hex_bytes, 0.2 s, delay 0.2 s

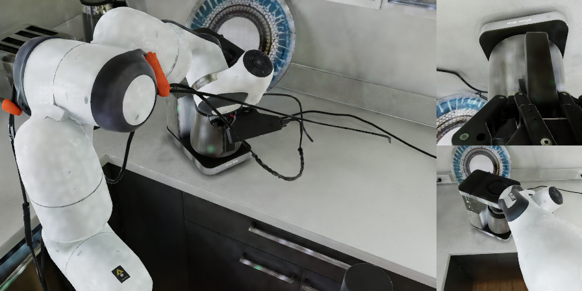R 21 744 1017, -17 85 50, -93 3 -37, 30. Camera 909, 0 63 78, 100 0 0

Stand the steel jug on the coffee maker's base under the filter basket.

8057FD7FE7F97FB7FB582
